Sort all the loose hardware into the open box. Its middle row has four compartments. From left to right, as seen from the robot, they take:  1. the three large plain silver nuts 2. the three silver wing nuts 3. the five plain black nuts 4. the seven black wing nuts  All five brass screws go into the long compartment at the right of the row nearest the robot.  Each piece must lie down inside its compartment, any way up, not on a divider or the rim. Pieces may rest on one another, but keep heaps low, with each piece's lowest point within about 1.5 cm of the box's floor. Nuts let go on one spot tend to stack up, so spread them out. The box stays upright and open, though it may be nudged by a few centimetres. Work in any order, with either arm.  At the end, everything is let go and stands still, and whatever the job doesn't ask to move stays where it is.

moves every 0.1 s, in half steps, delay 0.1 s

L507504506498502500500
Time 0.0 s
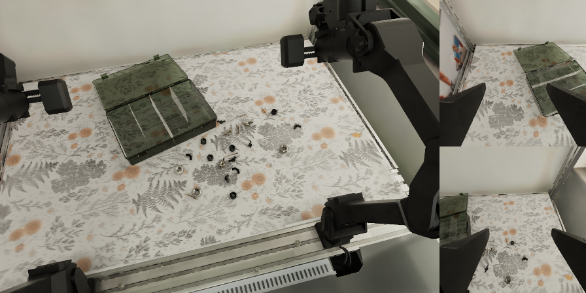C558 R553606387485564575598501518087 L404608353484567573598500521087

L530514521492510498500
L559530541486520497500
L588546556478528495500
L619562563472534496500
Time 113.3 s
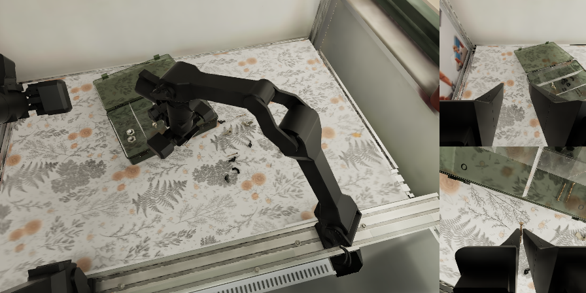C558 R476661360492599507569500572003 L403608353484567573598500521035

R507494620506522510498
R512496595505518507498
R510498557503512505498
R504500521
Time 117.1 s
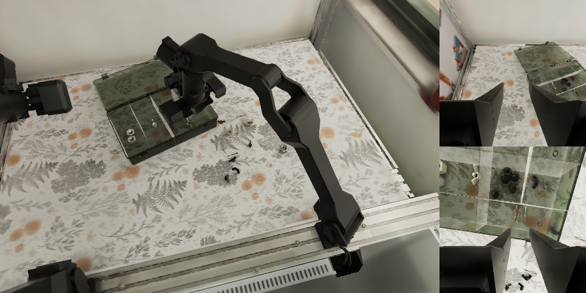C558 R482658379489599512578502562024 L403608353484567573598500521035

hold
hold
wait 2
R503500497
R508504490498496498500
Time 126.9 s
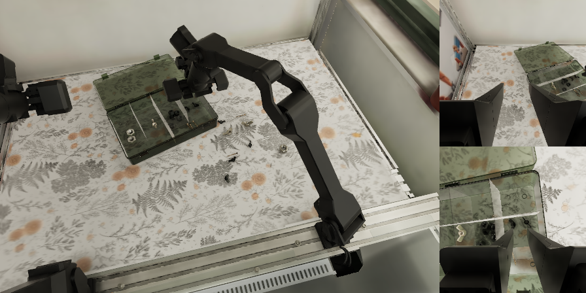C558 R480661401476593528592512538019 L403608353484567573598500521035

R552460456487514493500
R554460458487514493500
R532474476493508496500
R510490492
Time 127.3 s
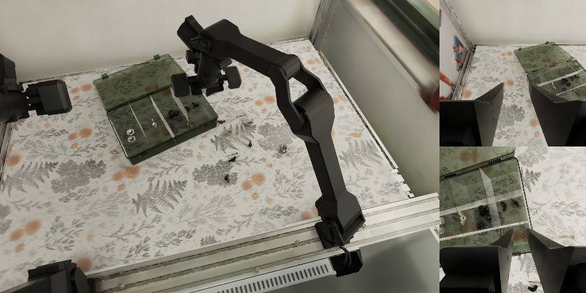C558 R489652394482596523595510529019 L403608353484567573598500521035

hold
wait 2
R505504495
R521514490497506497500
R540526478491510494500
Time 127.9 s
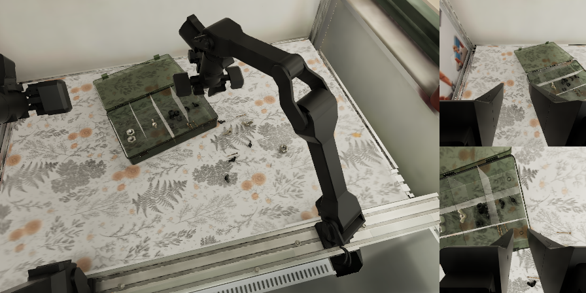C558 R491652392483596523596510528019 L403608353484567573598500521035

R557534465487516493500
R569542454483520492500
R578548443481522492500
R583550436482522490500
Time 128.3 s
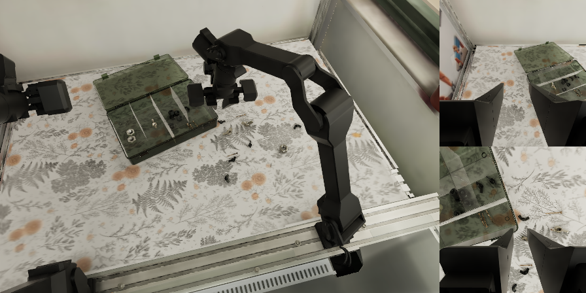C558 R503659385491598515598507516019 L403608353484567573598500521035

R584548432482522490500
R576542433484520490500
R566538439485518493500
R552530450489514494500
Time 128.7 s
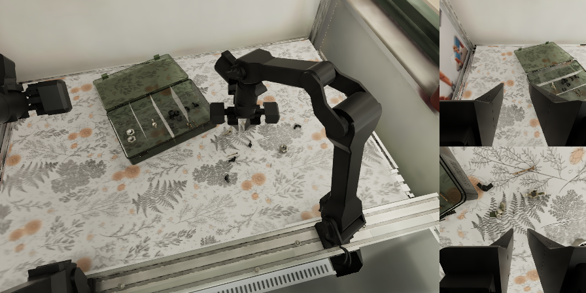C558 R519667371499600504600501501019 L403608353484567573598500521035

R530518468493508496500
R513506488
hold
hold
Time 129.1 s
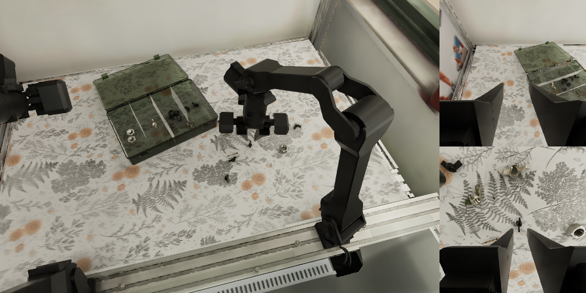C558 R524670366502600500600498495019 L403608353484567573598500521035

hold
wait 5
R500512500
R500522502
R502530500
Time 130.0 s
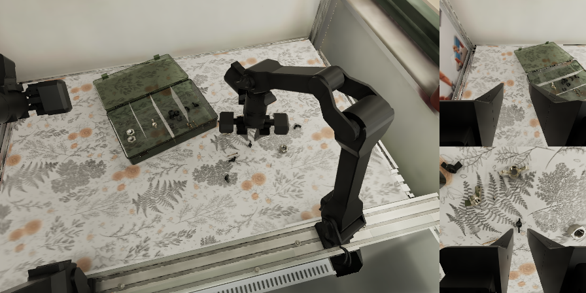C558 R524671366501600500600499495019 L403608353484567573598500521035

R500532500
R500524500
R500516500
R500510498
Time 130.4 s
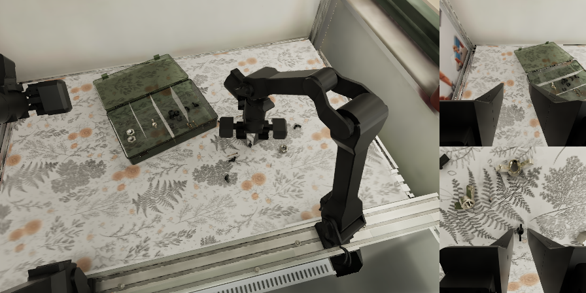C558 R524676366501600500600499495019 L403608353484567573598500521035

R500508500
R502506498
R502502500500500500481
R500500500500500500481
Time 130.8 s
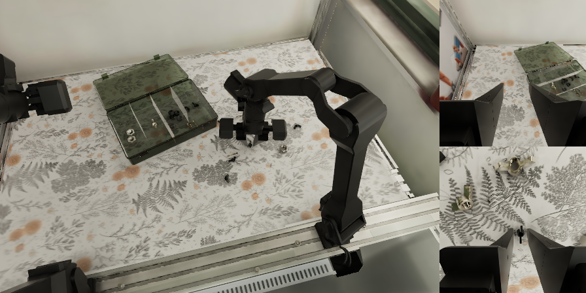C558 R524677366501600500600499495014 L403608353484567573598500521035

R500500500500502500492
R500500500500502500493
R500502500500500500493
R500478500
R502456498
R500448498
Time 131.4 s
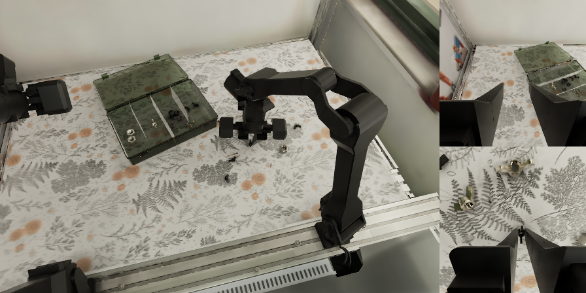C558 R524675366501600501600499495008 L403608353484567573598500521035

R500452500
R500456500
R500454500
R502474498
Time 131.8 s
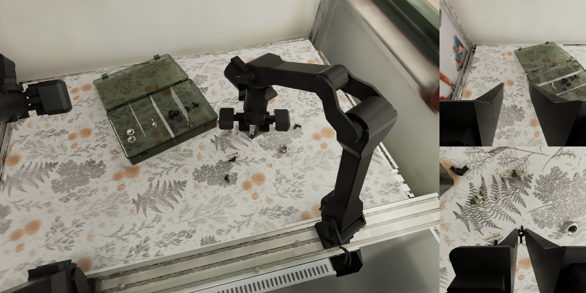C558 R524665366501600500600499495008 L403608353484567573598500521035

R502490500
hold
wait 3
R492498507502498500493
R476496524505492503493
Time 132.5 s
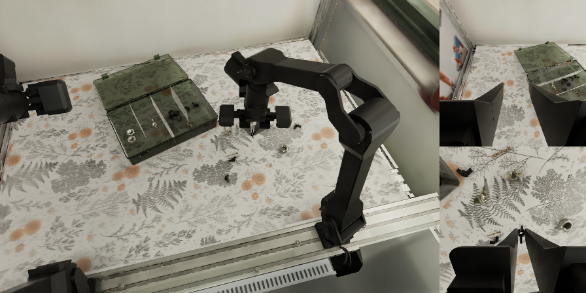C558 R524663366501600501600499495008 L403608353484567573598500521035

R453490547511482506493
R428486566514474509493
R411486581518468510493
R399486587522464511493
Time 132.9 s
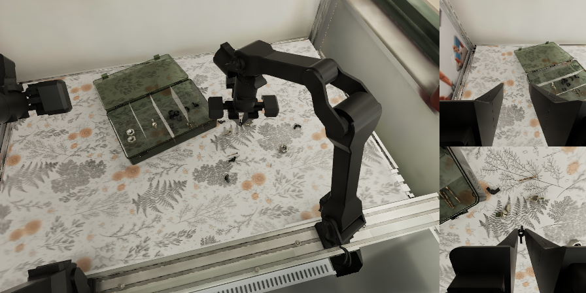C558 R513662377496600508600503509008 L403608353484567573598500521035

R392486585525462509493
R389488578525462509493
R395492571525464509493
R403494559523468509493
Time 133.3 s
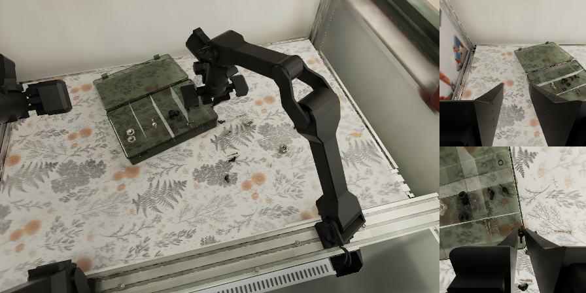C558 R492661393485597520593507535008 L403608353484567573598500521035

R420496548519474506493
R438498532516480503493
R461500518510488502493
R486502507504494501493
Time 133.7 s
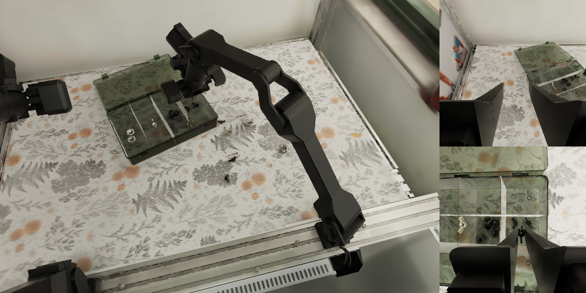C558 R477661401476593528585506552008 L403608353484567573598500521035

hold
hold
hold
hold
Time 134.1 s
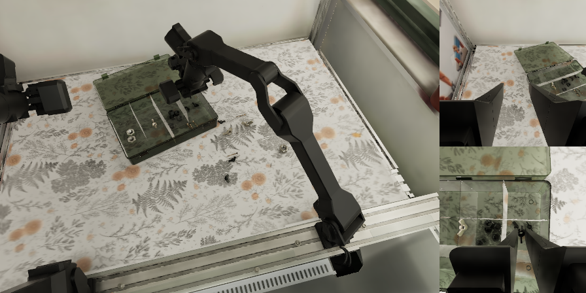C558 R477661402476593529585506553008 L403608353484567573598500521035

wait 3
R500510500
R500524500
R500530500
R498528498
R500526500
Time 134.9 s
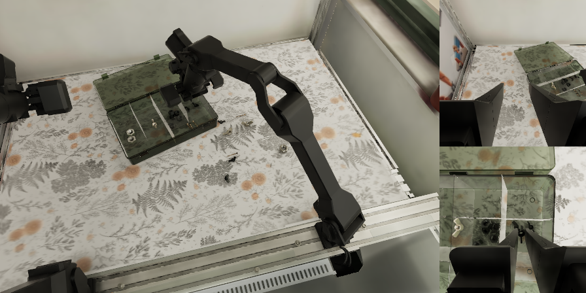C558 R477665402476593529585506553008 L403608353484567573598500521035

R498528500
R500526502
R500524502
R502516502
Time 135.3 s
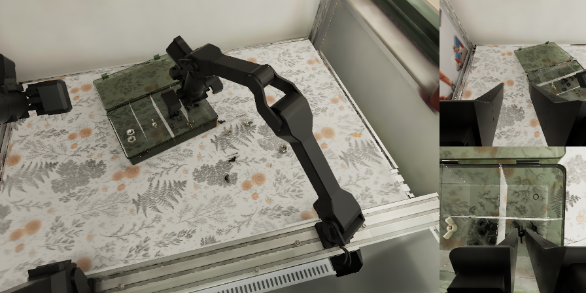C558 R476670402476593529584506553008 L403608353484567573598500521035

R500510500
R502504500498500500514
R500504498498502500509
R498498500500500500508
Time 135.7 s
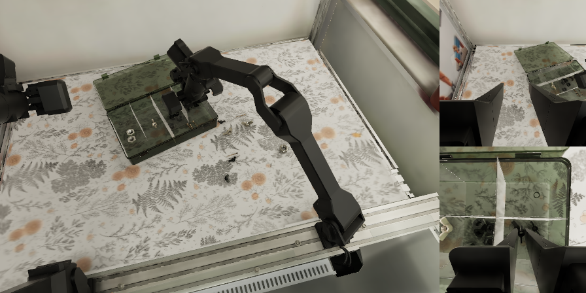C558 R477672402476593529585506553015 L403608353484567573598500521035

R500500500500500500494
R500500502502500500505
R500502500
hold
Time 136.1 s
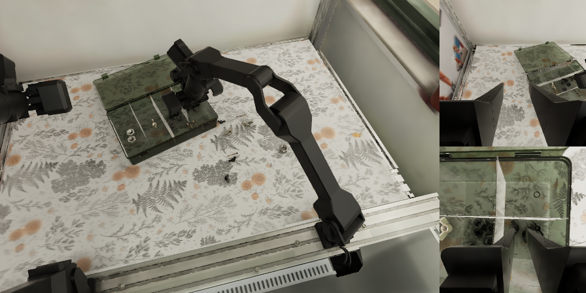C558 R477672402476593529585506553016 L403608353484567573598500521035

hold
hold
R502482498
R505464497
R513444495
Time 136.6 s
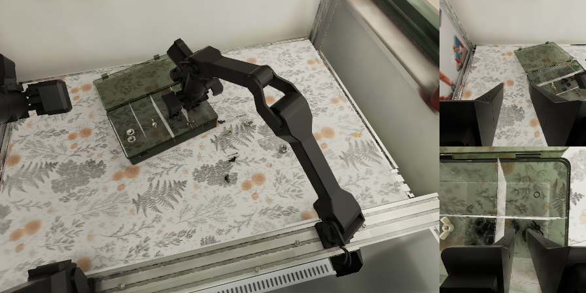C558 R477670402476593529585506553016 L403608353484567573598500521035

R521438490
R529440461495508497507
R533444431489514496507
R519468449491510496500
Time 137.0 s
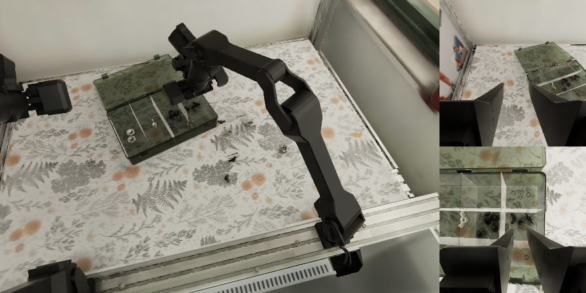C558 R481658397477593528586506550022 L403608353484567573598500521035

R508494483
hold
hold
hold
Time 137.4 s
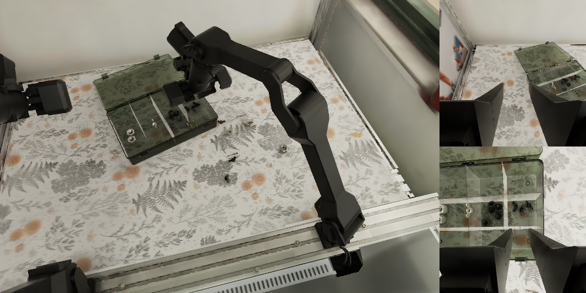C558 R482655392480594526588506547023 L403608353484567573598500521035

hold
R502502492498502500500
R504508472494506501500
R508518442488510499500
R514524415482516498500
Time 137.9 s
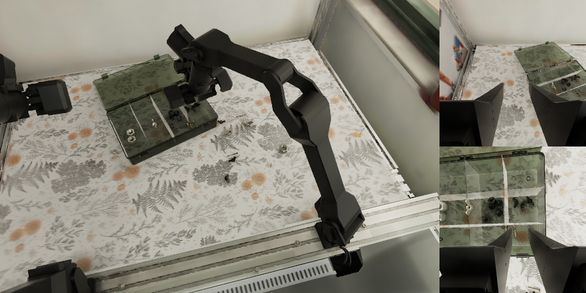C558 R483656389481595524589507545023 L403608353484567573598500521035

R522532396478520495500
R534538382477524493500
R545540377477526491500
R554540375480528489500
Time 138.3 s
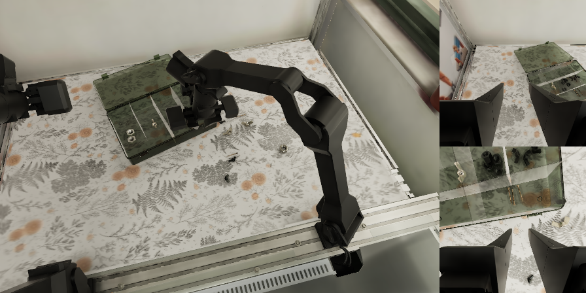C558 R489661368488598513595508530023 L403608353484567573598500521035

R562540383482526488500
R566538394484524488500
R560534411486522489500
R549526433490518490500
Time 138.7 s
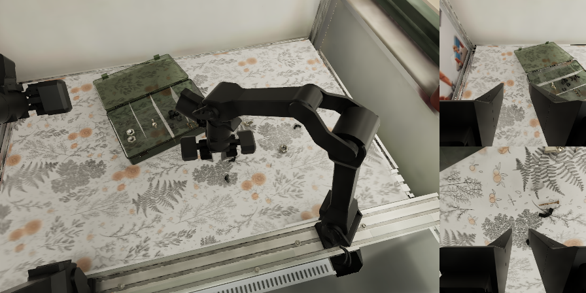C558 R501668345498600504599502512023 L403608353484567573598500521035

R529516459495510495500
R512504484
hold
hold
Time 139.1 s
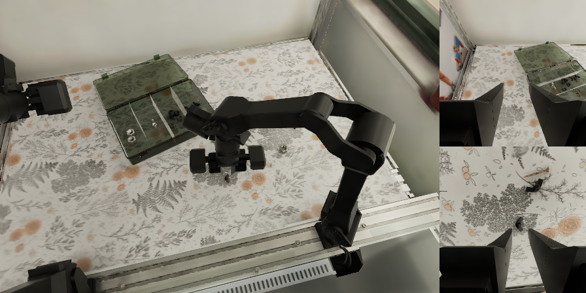C558 R506670338501600501600499506023 L403608353484567573598500521035

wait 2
R500512500
R500522502
R500528500
R500528500
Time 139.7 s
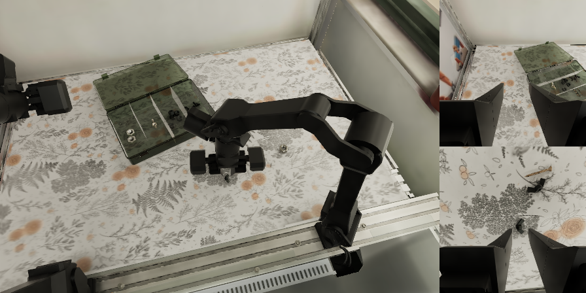C558 R506673338501600501600499506023 L403608353484567573598500521035

R500520500
R502514500
R500510500
R500510498
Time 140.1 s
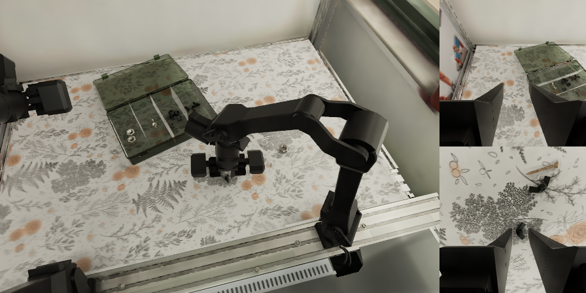C558 R506676338501600501600499506023 L403608353484567573598500521035

R500506500
R502504500
R502502498500500500478
R500502498500500500478
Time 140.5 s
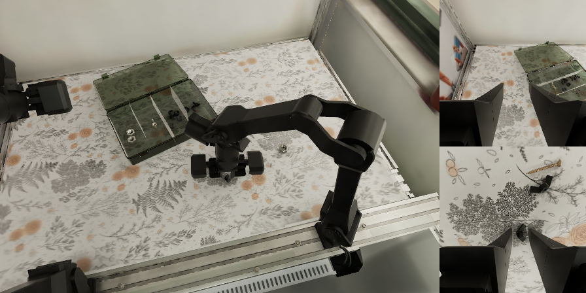C558 R506677338501600501600499506017 L403608353484567573598500521035

R500502500500500500490
R500500500500500498491
R500500500500500500491
hold
R502480498
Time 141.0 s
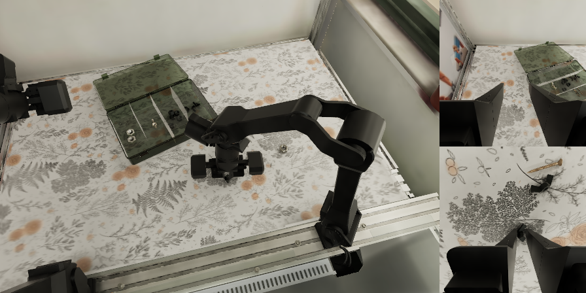C558 R506677338501600501600499506011 L403608353484567573598500521035

R502456500
R490446527504496501491
R479450549507494504491
R474452562509492506491
